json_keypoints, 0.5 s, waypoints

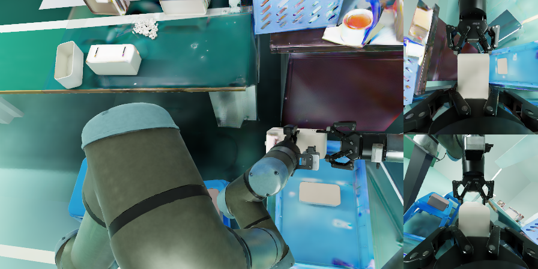R 501 -173 749, 17 96 -23, 81 0 59, 71. L 497 -106 754, 57 -29 -77, -80 1 -60, 71. Camera 157 -12 1584, 40 21 -89, 8 -98 -20
{"right": {"points": [480.3, -288.0, 776.7, 464.0, -173.2, 721.8, 537.4, -173.1, 775.4]}, "left": {"points": [428.9, -71.3, 846.1, 461.1, -106.0, 726.8, 533.8, -106.6, 781.2]}}

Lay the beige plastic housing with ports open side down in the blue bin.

{"right": {"points": [480.5, -288.1, 776.1, 480.1, -173.2, 733.1, 521.0, -173.1, 762.9]}, "left": {"points": [418.8, -62.7, 862.4, 444.2, -97.4, 738.2, 530.1, -98.7, 802.5]}}
